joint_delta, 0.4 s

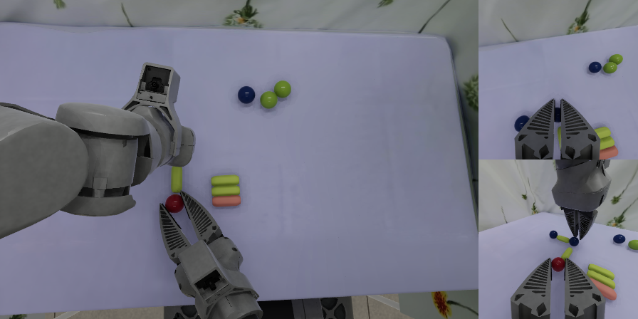R joints -65 -11 -52 -115 30 -48 -35, 489 185 25, 73 44 -53, 52 -85 1, 33. L joints -32 39 126 -87 -135 34 31, 621 180 36, 34 -7 -94, -21 -98 0, 13. Camera 440 103 622, 21 -6 -98, -3 -100 5

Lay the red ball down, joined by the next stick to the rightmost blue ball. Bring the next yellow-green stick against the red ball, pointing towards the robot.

R514505507520503504510493 L504508494490500501508499
